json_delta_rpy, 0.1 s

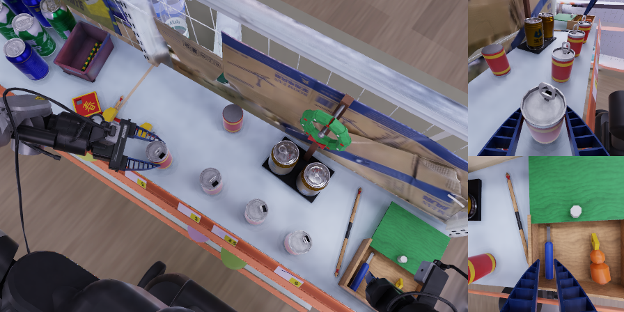R 321 -275 68, 36 23 -90, -6 -96 -26, 20. L 311 289 62, 36 -87 -35, -92 -39 1, 52. Camera 201 4 843, 25 15 -96, 52 -85 0

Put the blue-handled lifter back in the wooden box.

{"right": {"grip": 0.19}, "left": {"position": {"x": 0.2, "y": -0.2, "z": -1.8}, "grip": 0.40}}
